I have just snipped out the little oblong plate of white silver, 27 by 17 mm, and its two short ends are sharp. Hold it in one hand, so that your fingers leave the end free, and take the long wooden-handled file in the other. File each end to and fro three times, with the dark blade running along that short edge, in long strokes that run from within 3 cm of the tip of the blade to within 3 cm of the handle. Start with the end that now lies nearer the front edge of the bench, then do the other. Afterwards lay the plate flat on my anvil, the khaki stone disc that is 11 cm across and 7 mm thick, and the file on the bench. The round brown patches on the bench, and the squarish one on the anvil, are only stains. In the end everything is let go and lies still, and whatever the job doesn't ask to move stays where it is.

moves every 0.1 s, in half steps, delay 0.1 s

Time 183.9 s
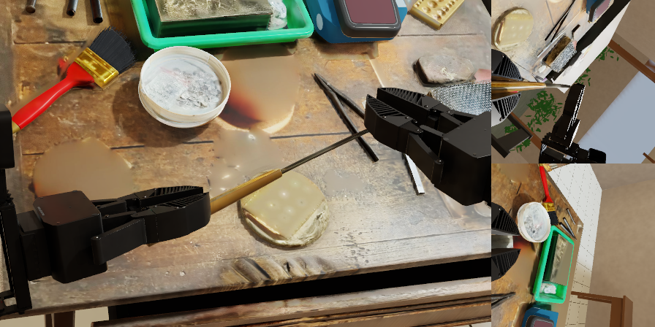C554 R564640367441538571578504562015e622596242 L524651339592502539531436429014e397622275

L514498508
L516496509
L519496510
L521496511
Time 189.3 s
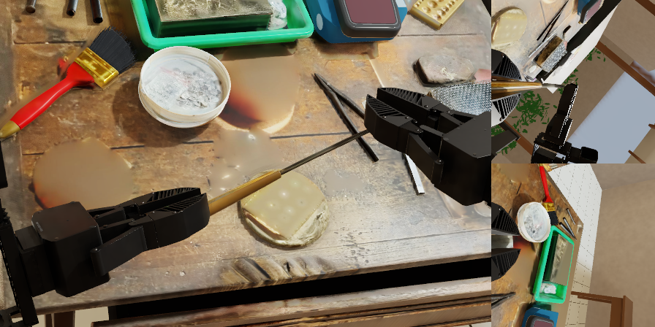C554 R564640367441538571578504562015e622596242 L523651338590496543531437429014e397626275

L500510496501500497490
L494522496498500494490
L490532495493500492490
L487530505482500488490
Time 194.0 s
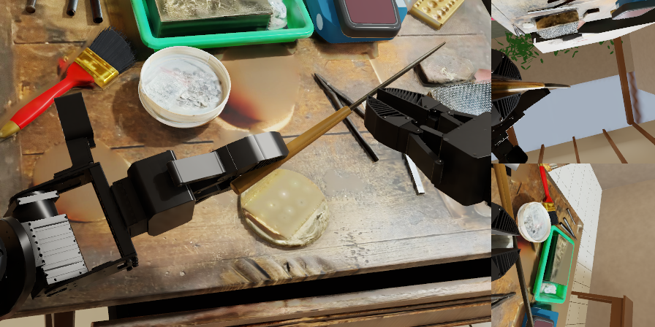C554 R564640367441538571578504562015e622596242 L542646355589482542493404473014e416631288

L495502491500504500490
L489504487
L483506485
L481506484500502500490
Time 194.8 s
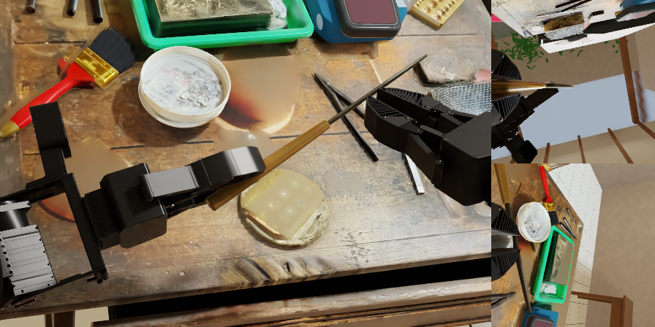C554 R564640367441538571578504562015e622596242 L535648349590481539492404472014e409630284

L469512475500502500490
L469512475
L472512477
L474512478498502501490
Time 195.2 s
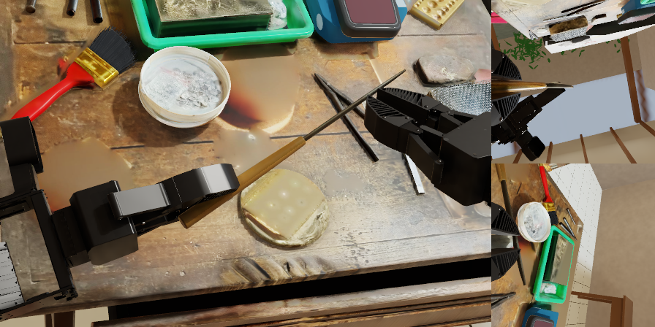C554 R564640367441538571578504562015e622596242 L529650344590481538492404472014e404630280

L477510479
L478508481
L481506484500502500490
L484506487
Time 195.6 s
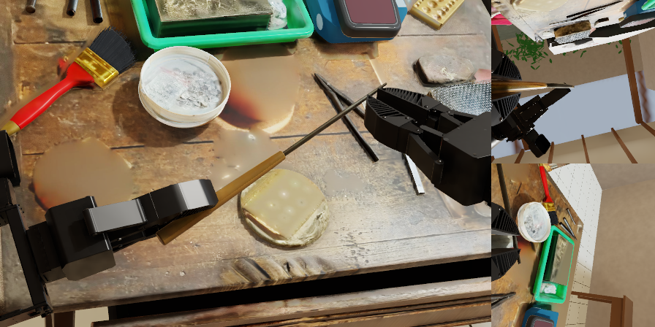C554 R564640367441538571578504562015e622596242 L524652341591482537492404472014e401630277

L490504491
L495502493500502500490
L499500496
L502498499500504500490
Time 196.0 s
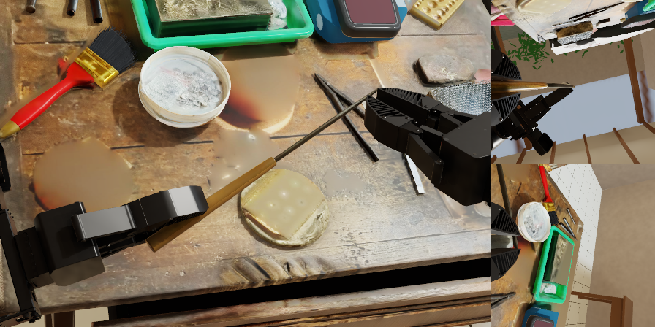C554 R564640367441538571578504562015e622596242 L523652340591482537492404472014e399630276

L508496505
L514494508
L520492512500502500490
L521492515
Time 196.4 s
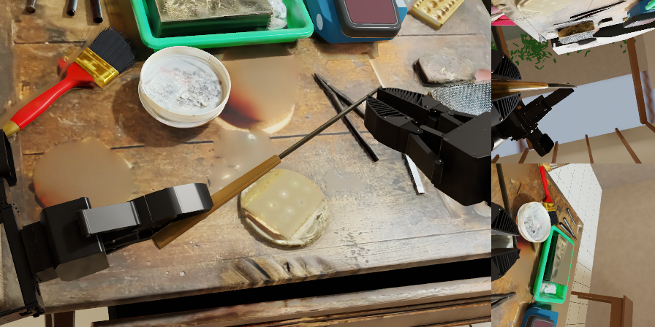C554 R564640367441538571578504562015e622596242 L525652341592483535492404473014e401629278

L524488518
L527488520500502500490
L530486523
L531486525
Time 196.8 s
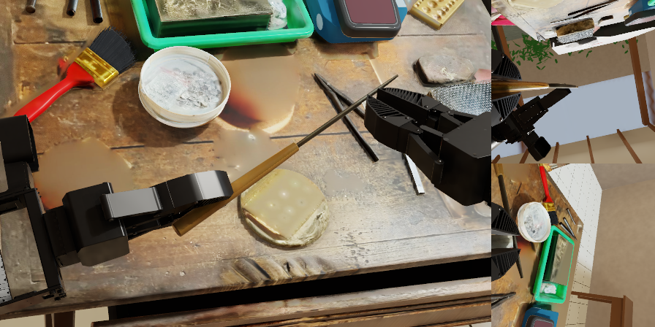C554 R564640367441538571578504562015e622596242 L531650345592483534492404473014e405629282

L530486523
L530486523500502500490
L528486523
L528486522
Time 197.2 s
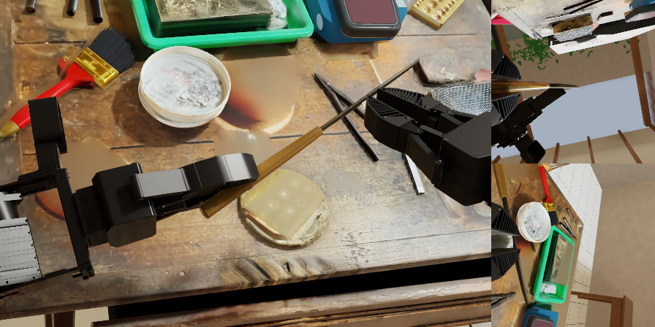C554 R564640367441538571578504562015e622596242 L537648350593483533492404473014e411629286

L524488518500502500490
L524488517
L521488515503502501490
L518490512
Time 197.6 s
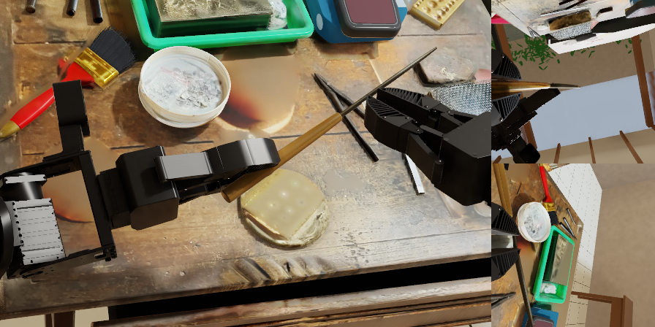C554 R564640367441538571578504562015e622596242 L541647353593484532493404473014e415629288

L512494508500504500490
L508496505
L505496502
L502494499
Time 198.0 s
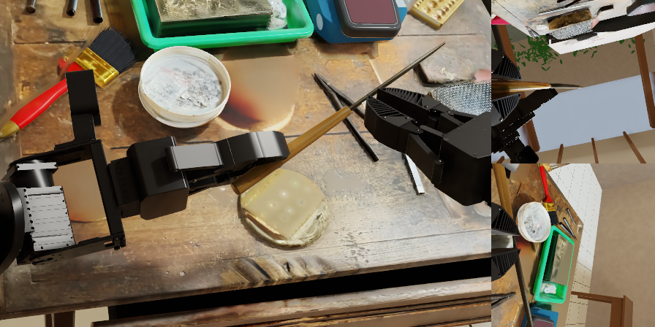C554 R564640367441538571578504562015e622596242 L543647355594484531493404473014e417628290

L501494497
L501494497
L502496499
L502496499
L502496499
L502496499
L502496499
L501496497
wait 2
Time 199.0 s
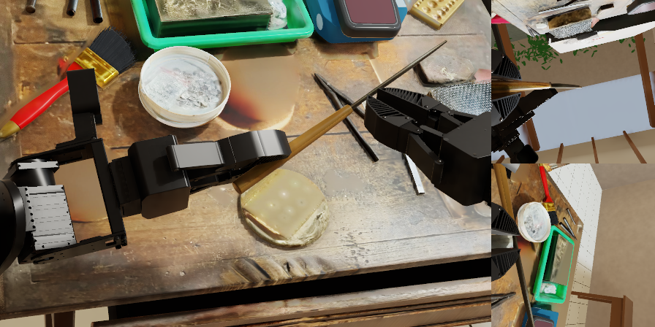C554 R564640367441538571578504562015e622596242 L543646355594484531492404473014e417628290

hold
L499500496
L497502497501502502490
L491504493
L486506491501504502490
L482510488
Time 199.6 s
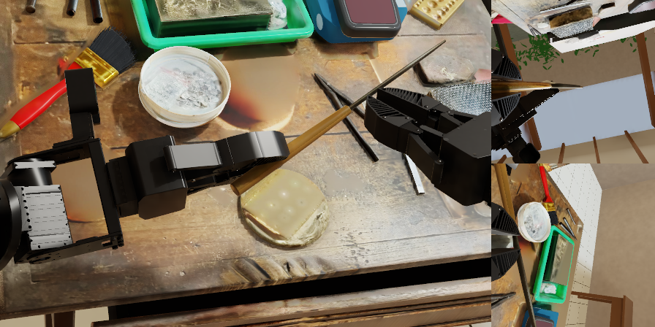C554 R564640367441538571578504562015e622596242 L541646353594484529492404473014e416628289

L480512486
L474512482
L471514481500502500490
L469516480
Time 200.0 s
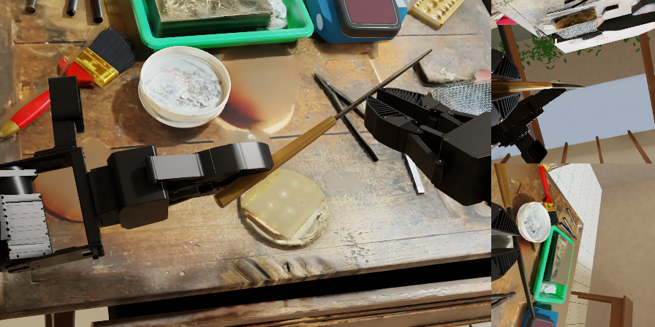C554 R564640367441538571578504562015e622596242 L537647350595484527492404472014e412628286

L469516480
L468516478
L468516478499502503490
L471516479
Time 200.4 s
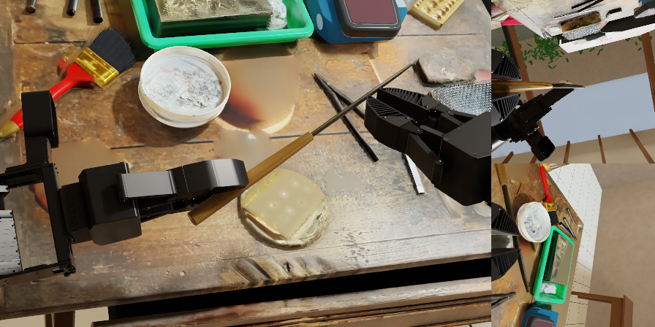C554 R564640367441538571578504562015e622596242 L531650345595484526492404473014e407628283

L471514479
L473510480
L476512483
L480510488500502500490
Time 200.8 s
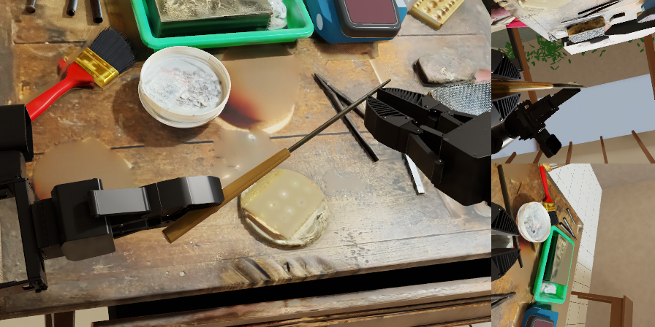C554 R564640367441538571578504562015e622596242 L526651341595485526492404473014e402628279

L483510489
L487510494
L492508495499502503490
L497504499
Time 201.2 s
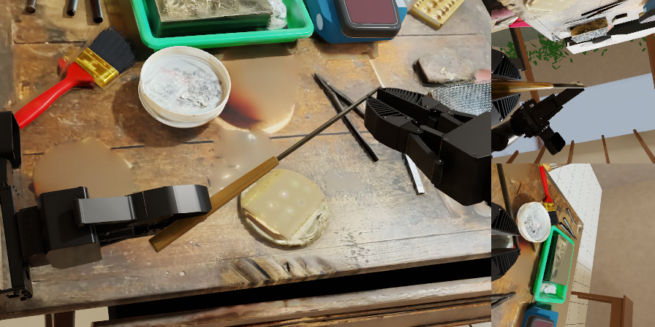C554 R564640367441538571578504562015e622596242 L524652339596485524492404473014e401628278

L500502504
L505502509
L511498511501502502490
L517496515
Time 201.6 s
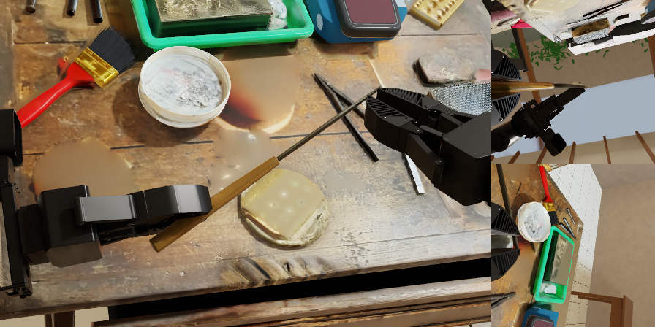C554 R564640367441538571578504562015e622596242 L525652340596486523492404473014e402628279

L520494518
L523492521
L524492523
L526490524501502502490
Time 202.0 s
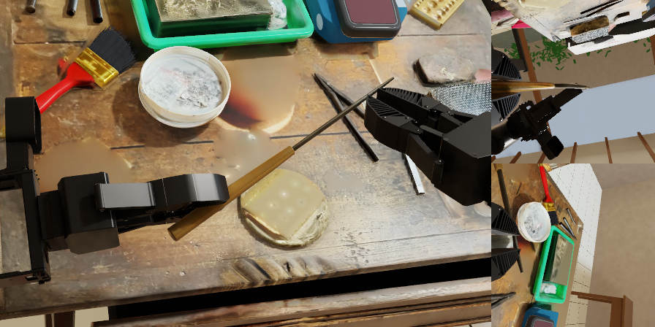C554 R564640367441538571578504562015e622596242 L530650344596486523492404473014e406627282

L529490525
L530488527
L529490525
L526492524
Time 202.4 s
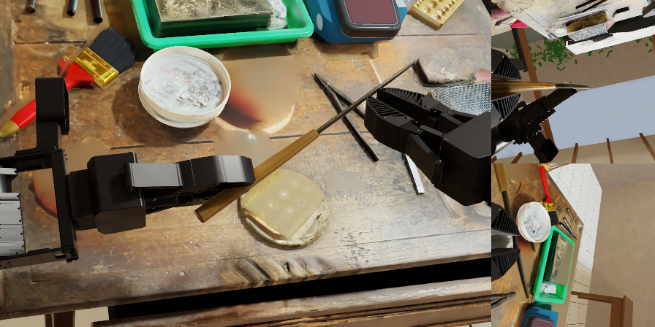C554 R564640367441538571578504562015e622596242 L536648348597487522493404473014e412627287

L526490524502502499490
L524492523
L522492519
L517494515501502502490
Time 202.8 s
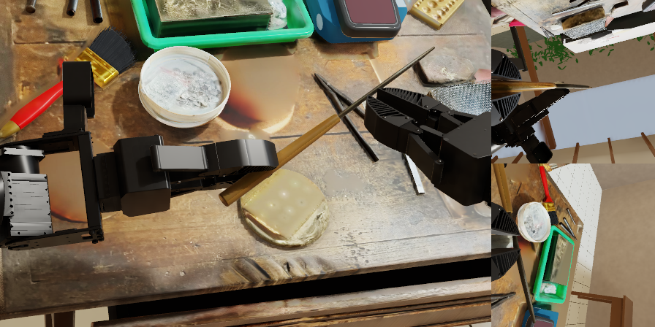C554 R564640367441538571578504562015e622596242 L541647352597486520492404472014e417627290

L514494514
L511496511
L507498508500502500490
L501502502
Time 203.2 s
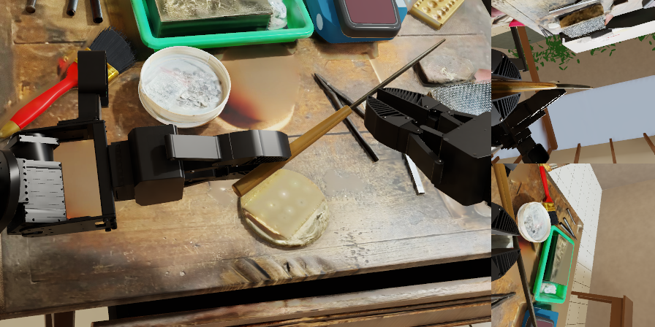C554 R564640367441538571578504562015e622596242 L543646354597487519492404472014e420626291

L497502499501504502490
L492504495
L488506492
L483510485498502501490
